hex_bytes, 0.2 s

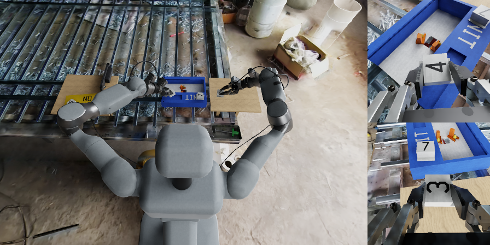R 268 1011 839, -75 65 13, 17 0 99, 38. L -62 1018 842, 53 71 47, 66 0 -75, 38. Camera 1206, 2 86 51, 100 -3 0

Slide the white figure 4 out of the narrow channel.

800800800800800800FFF8948BB89294C7FE6D0FFF
